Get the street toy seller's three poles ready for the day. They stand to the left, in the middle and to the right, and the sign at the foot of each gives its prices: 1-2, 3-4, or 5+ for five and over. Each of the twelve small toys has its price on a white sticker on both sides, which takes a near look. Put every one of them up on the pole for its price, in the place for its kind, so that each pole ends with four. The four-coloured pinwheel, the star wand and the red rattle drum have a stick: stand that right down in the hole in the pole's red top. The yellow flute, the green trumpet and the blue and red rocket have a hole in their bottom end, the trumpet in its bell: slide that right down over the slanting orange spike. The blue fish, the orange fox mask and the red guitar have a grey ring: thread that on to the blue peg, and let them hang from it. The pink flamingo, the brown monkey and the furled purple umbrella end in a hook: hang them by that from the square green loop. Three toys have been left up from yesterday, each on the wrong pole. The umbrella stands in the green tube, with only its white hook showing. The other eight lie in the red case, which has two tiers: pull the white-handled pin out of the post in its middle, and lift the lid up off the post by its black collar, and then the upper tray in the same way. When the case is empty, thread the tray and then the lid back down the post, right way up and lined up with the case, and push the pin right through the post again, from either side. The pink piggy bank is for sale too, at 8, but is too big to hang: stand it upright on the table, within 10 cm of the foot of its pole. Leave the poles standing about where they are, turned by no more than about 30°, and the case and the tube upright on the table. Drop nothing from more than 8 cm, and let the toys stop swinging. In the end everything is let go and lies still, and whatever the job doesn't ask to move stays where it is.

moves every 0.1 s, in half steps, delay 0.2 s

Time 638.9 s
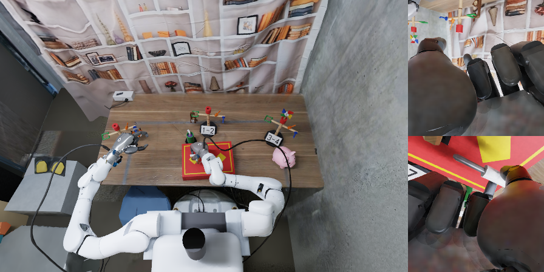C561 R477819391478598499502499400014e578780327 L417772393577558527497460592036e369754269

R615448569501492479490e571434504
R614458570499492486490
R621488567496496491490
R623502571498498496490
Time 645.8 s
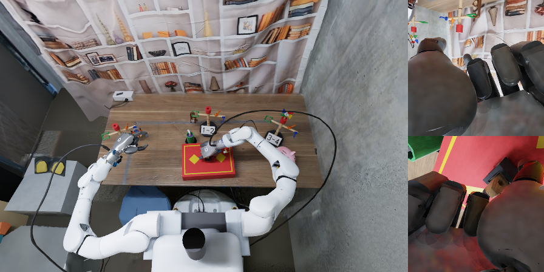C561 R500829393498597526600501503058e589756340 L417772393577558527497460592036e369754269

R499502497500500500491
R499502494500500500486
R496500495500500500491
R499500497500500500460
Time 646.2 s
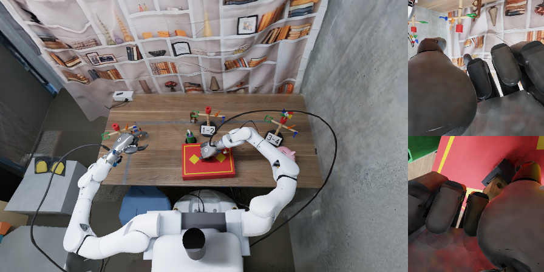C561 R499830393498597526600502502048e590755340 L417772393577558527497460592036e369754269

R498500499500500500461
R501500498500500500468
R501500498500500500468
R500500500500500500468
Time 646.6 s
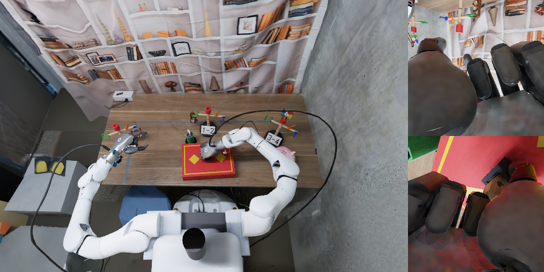C561 R499830392498597526600502502035e590755340 L417772393577558527497460592036e369754269

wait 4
R500492500
R500484500
R500466500
R497448501
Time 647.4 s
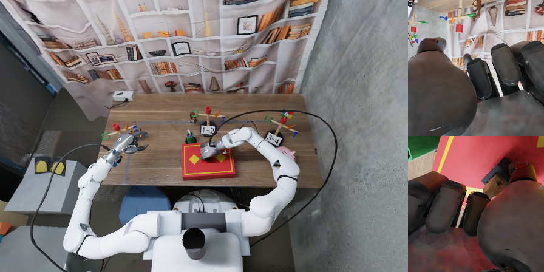C561 R499830392498597526600502502035e590755340 L417772393577558527497460592036e369754269

R497438501
R499436502
R499444502
R499450502e508464510
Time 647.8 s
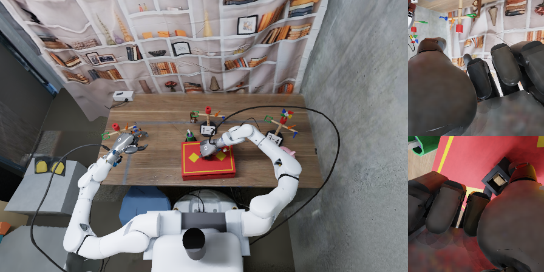C561 R499821392498597525600502502035e591751341 L417772393577558527497460592036e369754269

R501466503e506468509
R502478504
R499492497
R500496500
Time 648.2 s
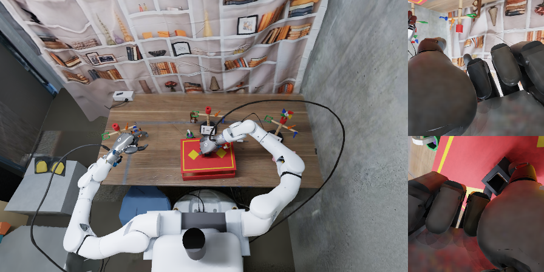C561 R499813392498597526600502502035e593746342 L417772393577558527497460592036e369754269

hold
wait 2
R521492492500510500490
R544486482500522500490
R571480469501536498490
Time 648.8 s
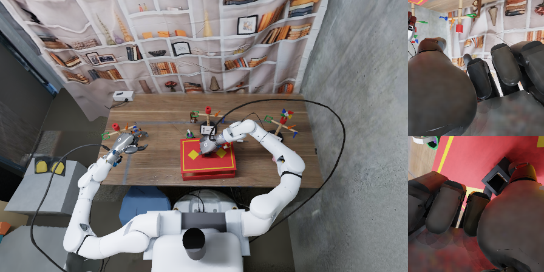C561 R500812392498597526600502501035e595745340 L417772393577558527497460592036e369754269

R580472458500544500490
R582470454502544501490
R577470456502542501490
R565474460500536500490
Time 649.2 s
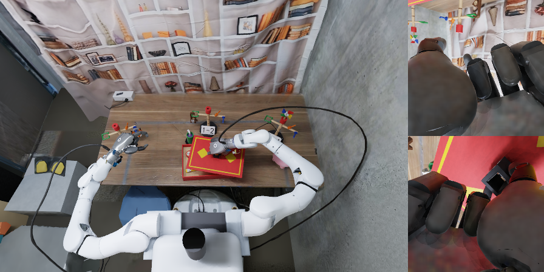C561 R515808387506597525596501474035e609740324 L417772393577558527497460592036e369754269

R556478466501532498490
R539484475502524501490
R538482481503522499490e507526424
R547478484503526499490e505526419
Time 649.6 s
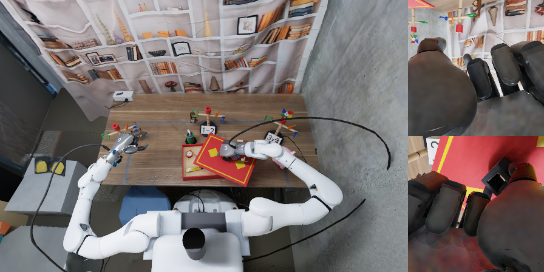C561 R527804380511597522588501452035e618733305 L417772393577558527497460592036e369754269

R551476482503528499490e502544412
R574468475503542499490e495600382
R598462467503556499490e487628358
R625460462502570501490e478632338
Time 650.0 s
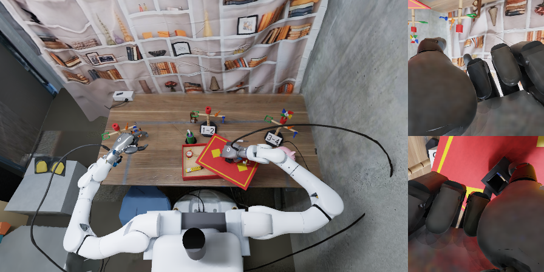C561 R531803378513597522583501445035e618739296 L417772393577558527497460592036e369754269

R650462459501578498490e468614330
R653472461500580496490e464584341
R628482464500570496490
R586498475501554498490
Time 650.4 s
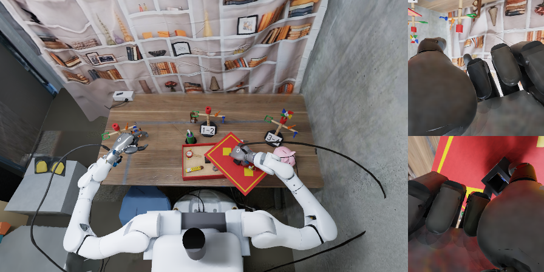C561 R546799373519597516559502419035e614758277 L417772393577558527497460592036e369754269

R567512483502548501490
R559546492502546501490
R551572501500542500490e483506459
R527600505496528502490e492500479
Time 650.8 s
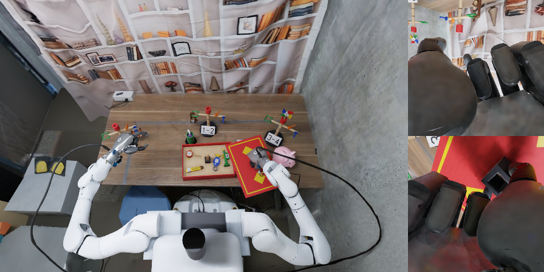C561 R566800369525596508522502402035e608766259 L417772393577558527497460592036e369754269

R515612509496518502490
R506618513495510504490
R499618516495504504490
R499614521
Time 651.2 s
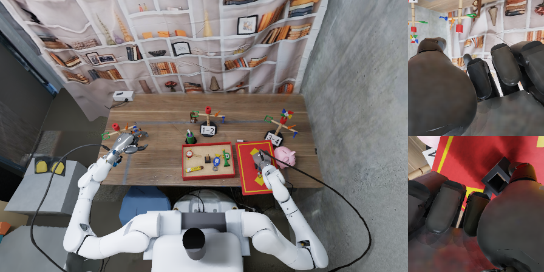C561 R572817372526596504503503400035e605769255 L417772393577558527497460592036e369754269

R497612520
R496594510
R497576501497498501490
R498550499
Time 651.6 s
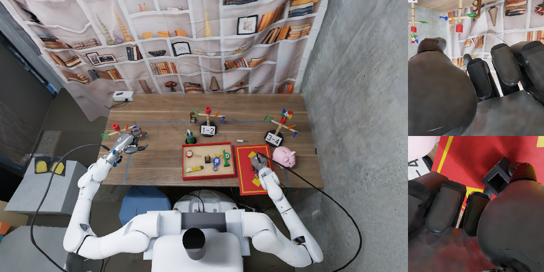C561 R573838376526597503502502400035e603773258 L417772393577558527497460592036e369754269

R501532498
R500514500
R500508500
hold
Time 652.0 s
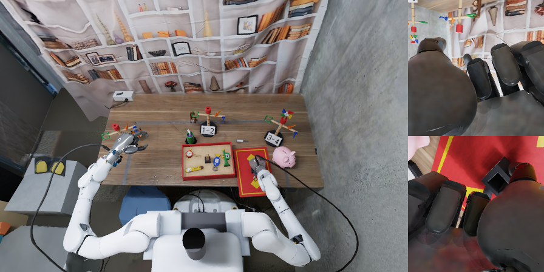C561 R573848376525597502502501400035e601775259 L417772393577558527497460592036e369754269

hold
hold
hold
R500498500501500498517
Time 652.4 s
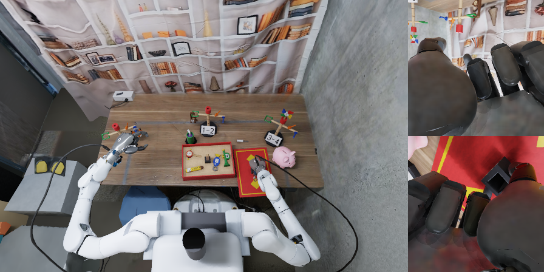C561 R573848376525597502502501400035e601775259 L417772393577558527497460592036e369754269

R504498498501500498517
R502500497500500500516
hold
hold
hold
